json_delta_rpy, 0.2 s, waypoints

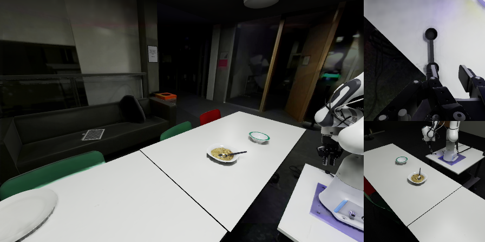R 66 -273 95, -23 21 -95, 71 70 -2, 36. Camera 154 828 609, 67 -64 -38, -68 -73 3

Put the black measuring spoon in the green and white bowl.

{"arm": {"position": {"x": -6.9, "y": 0.4, "z": -7.0}, "rotation": {"roll": 0.1, "pitch": 0.2, "yaw": 0.1}}}
